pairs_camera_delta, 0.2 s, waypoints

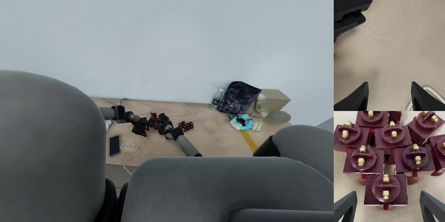R -37 119 773, -40 -2 92, 85 -38 36, 65. L -134 141 645, 34 69 63, -17 71 -68, 44. Base. Camera 702, 0 -69 -72

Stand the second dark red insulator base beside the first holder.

R: position x=-2 y=+2 z=+9 rotation rx=+0.1 ry=-0.1 rz=+0.1 grip=+1 | L: rotation rx=+0.0 ry=+0.0 rz=+0.0 grip=+1 | base forward=+0 left=+0 turn_left=+0.0
